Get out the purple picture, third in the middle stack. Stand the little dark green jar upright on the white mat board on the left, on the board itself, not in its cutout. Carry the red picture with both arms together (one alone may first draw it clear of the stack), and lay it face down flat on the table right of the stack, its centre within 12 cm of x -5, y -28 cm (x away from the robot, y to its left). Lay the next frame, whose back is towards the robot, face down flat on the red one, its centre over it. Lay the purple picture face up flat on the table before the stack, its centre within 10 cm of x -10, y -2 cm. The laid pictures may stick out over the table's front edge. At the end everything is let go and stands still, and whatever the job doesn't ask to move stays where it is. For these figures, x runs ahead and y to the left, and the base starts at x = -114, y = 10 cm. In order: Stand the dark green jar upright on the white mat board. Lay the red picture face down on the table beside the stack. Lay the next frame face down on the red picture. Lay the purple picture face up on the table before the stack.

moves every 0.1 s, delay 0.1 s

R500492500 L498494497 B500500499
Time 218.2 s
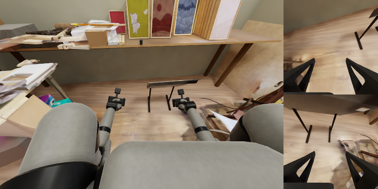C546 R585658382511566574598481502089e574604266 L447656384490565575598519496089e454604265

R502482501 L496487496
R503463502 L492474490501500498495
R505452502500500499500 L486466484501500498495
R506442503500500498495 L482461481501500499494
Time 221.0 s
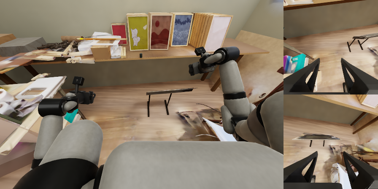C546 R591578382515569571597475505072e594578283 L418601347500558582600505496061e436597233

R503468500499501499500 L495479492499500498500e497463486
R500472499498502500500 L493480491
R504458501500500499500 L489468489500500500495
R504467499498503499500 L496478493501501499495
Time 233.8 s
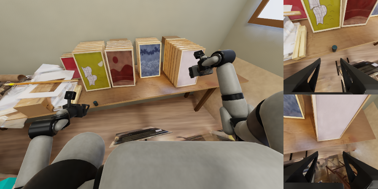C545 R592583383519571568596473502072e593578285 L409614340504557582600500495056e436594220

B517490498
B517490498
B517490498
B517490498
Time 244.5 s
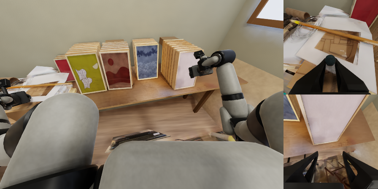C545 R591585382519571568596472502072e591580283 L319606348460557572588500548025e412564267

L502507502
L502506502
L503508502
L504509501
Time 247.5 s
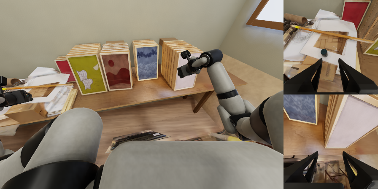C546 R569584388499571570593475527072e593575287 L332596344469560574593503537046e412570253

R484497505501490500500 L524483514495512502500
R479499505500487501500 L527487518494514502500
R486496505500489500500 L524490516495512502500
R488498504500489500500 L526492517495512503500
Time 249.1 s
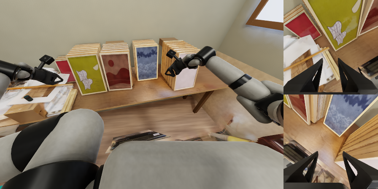C546 R546584394458571556562477575072e602553290 L372584369505573568593521470043e406552256

R485495501500488499500 L529486516499514507500
R486497499499489499500 L528487514500513506500
R486494500499489498500 L526486514501512507500e500489506
R482493499499487498500 L529488515500514508500
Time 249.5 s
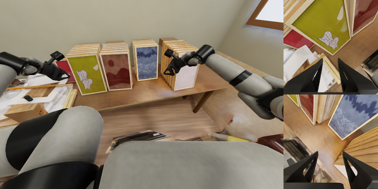C546 R542583394451573548549477584072e601549291 L382580375510575566583530453043e405546259

R483493498500489499500 L528490513500513506500
R482491497500489498500 L525484514502512506495
R479492496499487497500 L528484516502514508495
R481492497500489498500 L527487513502512506500
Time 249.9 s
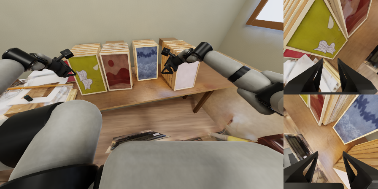C546 R535581393446575538533477591072e598546294 L394578380516576563570536438037e406542261

R479488495500489497500 L526485515504512506500
R476489492499487495500 L529488517504514507500
R478490494500490497500 L526491514503512504500
R475485494501490497500 L526489515504512504500
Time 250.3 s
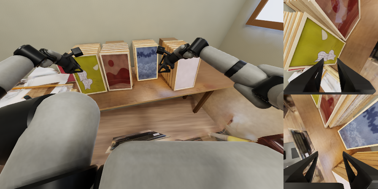C546 R527576391444577531519476595072e595542297 L404575385520575562556543429037e407542265

R473485490500488495500 L528489518504514507500
R476488491500490496500 L524492515503511504500
R474483493502491497500 L521490515504510503500
R472485491501491495500 L522490518505512505500
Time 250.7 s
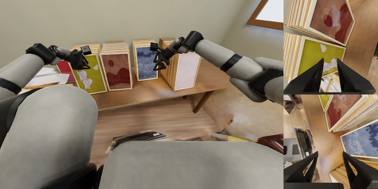C546 R518571388444580524506475597072e591538300 L413572391524574562540551424037e409544270

R474488491500492496500 L524491517505512504500
R469484491501492497500 L525490519505511503500
R470485492501494496500 L524487522505511504500
R472488492500494496500 L525487522505511503500
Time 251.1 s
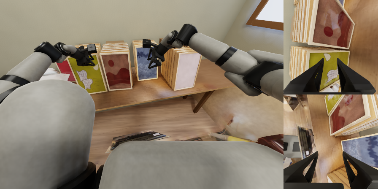C546 R509567386446582520496474596072e586535302 L421570397529572563526557422037e412546276

R472488493500495497500 L522485521504509502500
R479491496500498498500 L516487519503506502500
R482494496500498498500 L515487516503505501500
R485495496 L514489513502505501500
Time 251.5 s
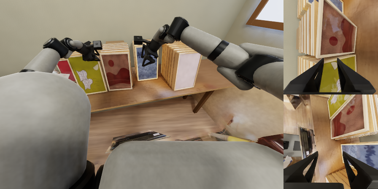C546 R498562384448583518490474596072e580532305 L429565406534570563515562423037e418547284

R489496498 L510492510501504501500
R492498498 L508495507
R494499498 L506495506
R494499498 L504496505500501500500
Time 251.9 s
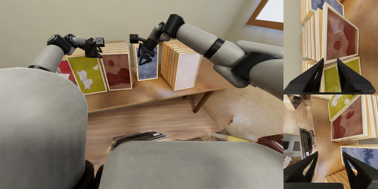C546 R495561383448583517490473596072e577531306 L431562409535569563512563424037e421546288

R494499498 L504496506501502501500
R493499498500499499500 L505496506
R494499499 L505496506
R495499499 L505496504
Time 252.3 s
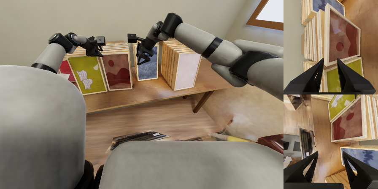C546 R493560383448583518489473596072e576530307 L433561411536569563511564424037e423545290

R497500498 L503497502
hold
hold
hold
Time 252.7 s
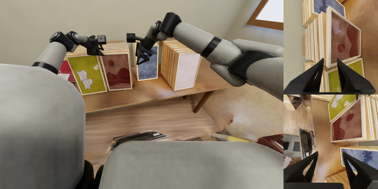C546 R492560383448584517489473596072e575530307 L433560412536569563510564424037e424545291

hold
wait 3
R498499500 L499503502500501500500
R497499500 L499507504
R495500499 L499513506
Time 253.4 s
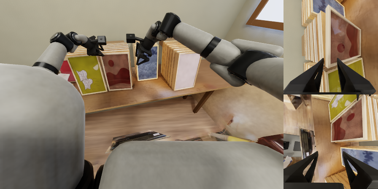C546 R491560383448584517488473596072e574530307 L433562412536569562509564424037e425545292

R494501499 L500515508500501500500
R492501500500500499500 L500517507
R491500501 L500518503
R491499500 L500518500
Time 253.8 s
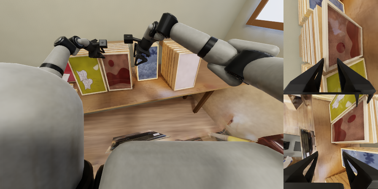C546 R489561382449584516488474596072e573530308 L433566414536569562508565424037e427545295

R492500500 L499520498
R492501500 L499518493
R492501501 L500516487
R491500501 L501516476497499500500
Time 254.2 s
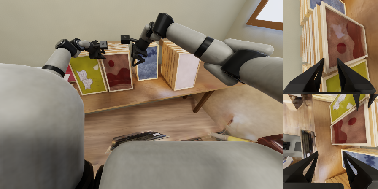C546 R485561381449585515487475596072e570530309 L434567414537567564508567426038e425547292

R491499502 L500515469496499500500
R491500502 L499517463496500500500
R491500502 L499516460496499500500
R495500502 L496520471495498500500
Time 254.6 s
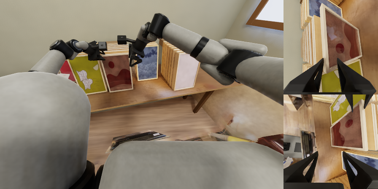C546 R481562380449585515487475596072e567530309 L437565402538566565508568427038e416548281

R495499502 L495522471495498501500
R494499502 L496521465495498500500
R496500502 L494523470494498501500
R494500501501500500500 L496517474494498501500
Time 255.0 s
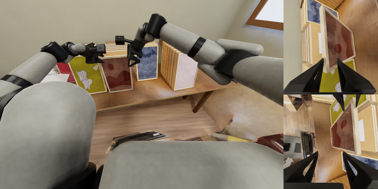C546 R479562380449585515487475596072e566530310 L438564392538566565507568427038e410544271

R494500502 L495510474495497500500
R495499502 L494505479495498501500
R496499502 L493499489496498501500
R498499503 L494499496498498501534
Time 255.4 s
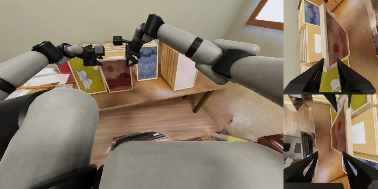C546 R477562380449585515486475596072e564530310 L438564385538568562508565424038e407538265

R500500504 L496502498498499500534
R501499503 L498501499499499500522
R501499503 L500499499500499500505
R501499503
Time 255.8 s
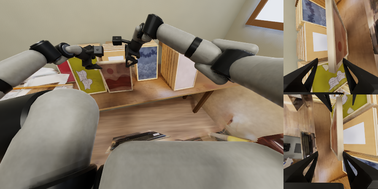C546 R476562380449585515487475596072e564530310 L437565385537570561508564423072e406537265

R501499503 L498499501
R501500502
R500502503500500500495 L501500499498501499493
R498504503500500500495 L501501499496501498493
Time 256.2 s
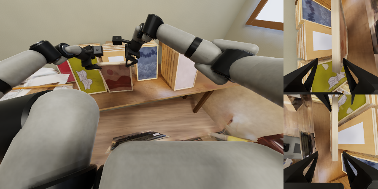C546 R477562380449585516487474596071e563530310 L436566385537570561509563423071e407538265

R494509504 L503505497491503495489
R489512503 L502506497487504492493
R488515504 L503508497485504491489
R489517505 L506507497485504490493
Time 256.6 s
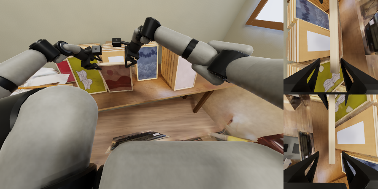C546 R475565382450585517488474596067e561531311 L436569383543575549510550414056e408540268

R489515505 L507505497486504490493
R488514504 L505505498487504491500
R490510503 L505504498490503493500
R493507502 L505503499493502495500
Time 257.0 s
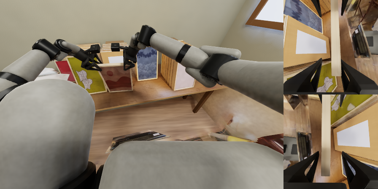C546 R471572385450585517488474596067e557534311 L437572381555578531511530405048e411544274

R496503501500499500460 L503501500497501498460
R498501500500500500460 L502500501499500499460
R498500499500500500460 L502500500500500500467
R498499499500499500468 L502500500500500500483
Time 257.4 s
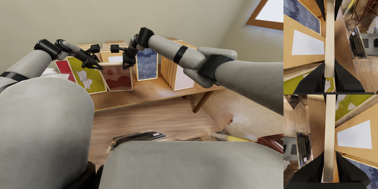C546 R471573385450585517487474596019e555534311 L437573381557577528511527404017e412544276

R498498499500499501481 L501499500500501500484
R498499499500499501482 L501500501500500499484
R498498499500499501482 L502499500
R499496498 L502495498
R499493496 L502492497
R500485492 L502486493e496484494
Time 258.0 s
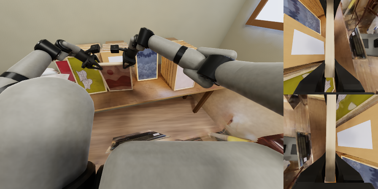C546 R471573385450585517487474596019e556534311 L437573381557577528511526404017e412544275

R499478489 L503479490e495479492
R499479491 L501476493
R500482495 L501481495
R500489496 L501488497
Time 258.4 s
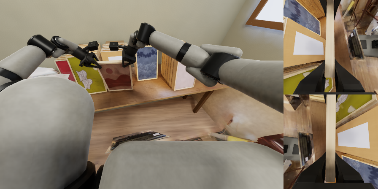C546 R471568382450585516488474596019e557533311 L438568378558577528512525404017e410539273

R499492497 L502492499
R499494498 L502494500
R498494498 L502494500
R498494498 L501494500
R499495498 L501494500
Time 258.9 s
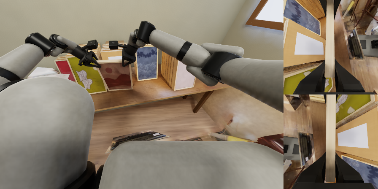C546 R471567382450585516488474596019e558532311 L438567377558577528512526404017e410538272

R499496499 L501495500
R498497499 L500497500
R499498499 L500497500
L500498500
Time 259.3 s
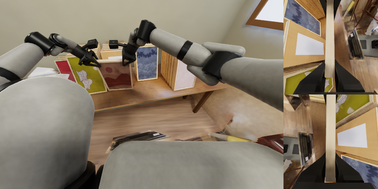C546 R471566382450585517488474596019e558532311 L438566378558577528512526404017e410538272

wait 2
R506498495501501499490 L506497496501502500490
R512495490502502498490 L512497493502503499490
R522495486505504497490 L523499490504504498490
R530498484506505496490 L530503489505505497490
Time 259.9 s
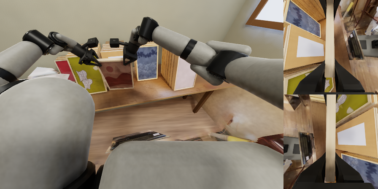C546 R476564379452585520490472595019e564531310 L442564375559575528509529405017e409537270

R530499485506505496490 L530505489505505496490
R531500487506505496490 L530507491506505496490
R533502487507505496490 L534508492507505496490
R537502488508505495490 L536509492507506496490
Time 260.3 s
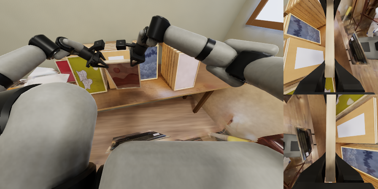C546 R488562373458585531495464593019e576530306 L455564372565570531505537407017e407536267

R524503492505503497490 L523508495504504497490
R523506492506503497490 L523510494505504497490
R529508490509504496490 L529512494508504496490
R535510487510504495490 L537515492510504495490
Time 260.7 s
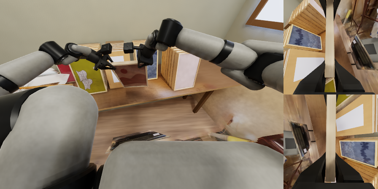C546 R499563369463584541497455589019e585529302 L465566369570564533502545411017e407538266

R523509492506502497490 L523512494506503497490
R521511492508501497490 L521514494507502497490
R525514491512501497490 L525517493511501497490
R529519486512501496490 L531522489512502496490
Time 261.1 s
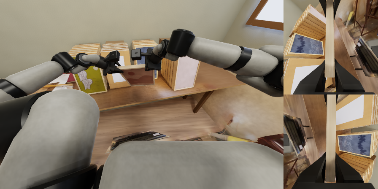C546 R509566365468579552497444583019e595530295 L476570367573556539502556417017e407542264

R527524487513500497490 L528527488512500497490
R526527489515498498490 L525528488514499497490
R521523491512498499490 L520525489512499498490
R518527491512497499490 L517528489511498499490
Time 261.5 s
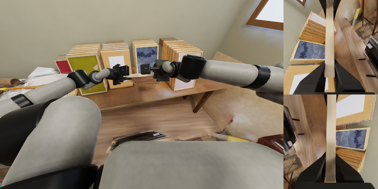C546 R519575360469570564494431572019e604533286 L485581363574546549504569428017e407549261

R518528494516496500490e515500477 L517528490515496499490
R514525493512496500490e510496483 L514525490511497500490
R515527495511496500490 L513527490510496500490e505521493
R514526499515494502490 L512524494515494501490e507526493
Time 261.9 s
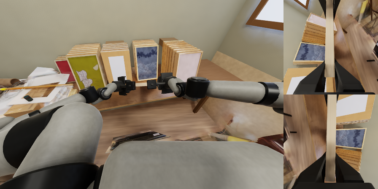C546 R523584358466559573491421560019e609535279 L490589360572538558507580440017e408558259

R513525498512496501490 L510524493511495501490
R513529498511495501490 L511528492509495501490
R514528502515493502490e503513494 L512527494513493502490
R511524501512494502490e502513495 L510523495511494501490
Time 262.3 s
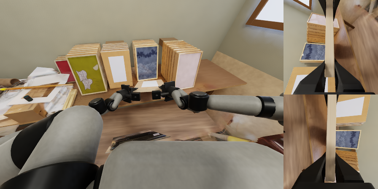C546 R528595359456542580489410541019e611540275 L495598358565526572508591460017e412569255

R512528500510495502490 L511527495509494501490e516527493
R514530503513493503490 L512527496512492502490e520530493
R511525504512493503490 L511522497511493502490
R510526504511494504490e499535493 L511523497510493502490
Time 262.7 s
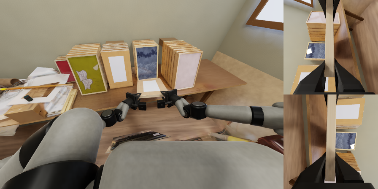C546 R532605358449531580489405530019e611547273 L499608356559519579508595471017e418580252

R512528507513493504490e500551484 L512526499511492503490
R512531504511494504490 L514527497510493503490
R512541499507495504490 L514534495507494503490
R510539503508494505490e480572469 L512532499508493503490e537530489
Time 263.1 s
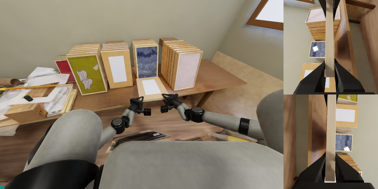C546 R536616362438515577493401513019e608567267 L503618356549508587505599488017e429592249

R510535505509495505490e467576467 L512530500508494503490e539529489
R504527498503499503490 L509523497503497501490
R501526497501500502490 L505521497502498501490
R501518502503498502490 L504519500503498502490
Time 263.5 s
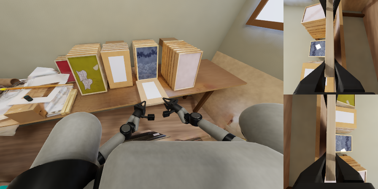C546 R539627364434506575497400506019e599589258 L506628356544504590502600495017e440600247

R501517504504498502490 L506515501504498501490e524513494
R500517501502500502490 L505515500e523512492
R499512499 L503509498
R499509498e477515494 L504509497500499500490
